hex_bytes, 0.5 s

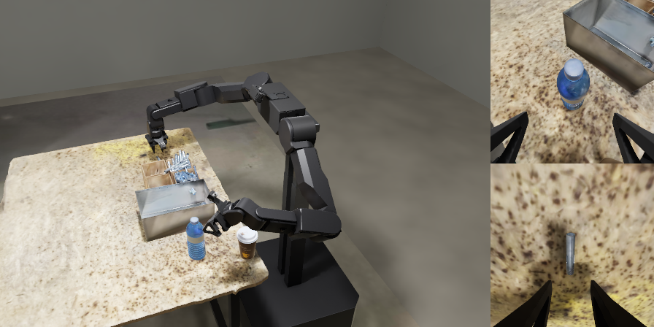R -448 1219 1904, -5 99 9, -88 -1 -47, 41. L -120 1079 1200, -68 65 34, 44 -1 90, 90. Base. Camera 1290, 0 56 83, 100 0 0

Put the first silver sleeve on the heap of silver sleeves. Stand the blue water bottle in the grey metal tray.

7E28378247BE7F580F99C7E77E582E8217E581618E81B800800
